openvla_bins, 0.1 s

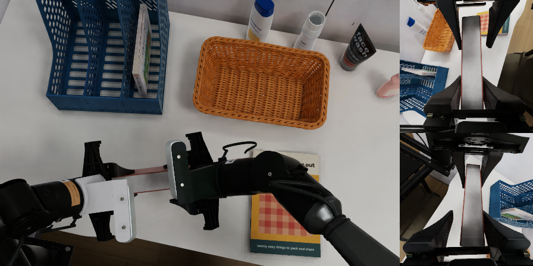R -46 90 741, -71 14 69, -18 -98 2, 56. L -129 91 741, 52 -6 85, 13 99 -1, 34. Camera 937, 0 -31 -95

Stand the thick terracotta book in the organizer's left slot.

128 128 128 128 128 128 145 128 128 128 128 128 128 59
